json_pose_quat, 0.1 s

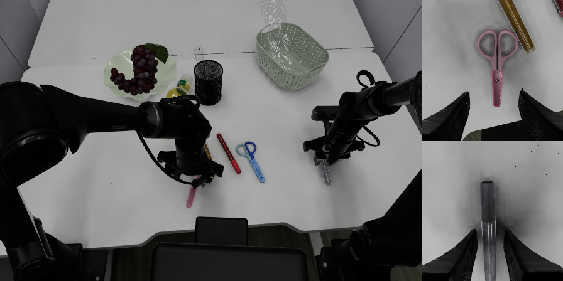R 261 -312 12, 0 0 -100, 1 -100 0, 31. L 184 37 61, -3 3 -100, -25 -97 -2, 58. Camera -114 -1 697, 54 -1 -84, -1 -100 1
{"right": {"position": [0.261, -0.312, 0.012], "rotation": [0.001, 1.000, 0.003, -0.002], "gripper": 0.031}, "left": {"position": [0.184, 0.037, 0.061], "rotation": [0.012, -0.992, 0.124, 0.018], "gripper": 0.058}}

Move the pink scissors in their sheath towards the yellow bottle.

{"right": {"gripper": 0.032}, "left": {"position": [0.191, 0.030, 0.062], "rotation": [0.001, -0.992, 0.124, 0.001]}}
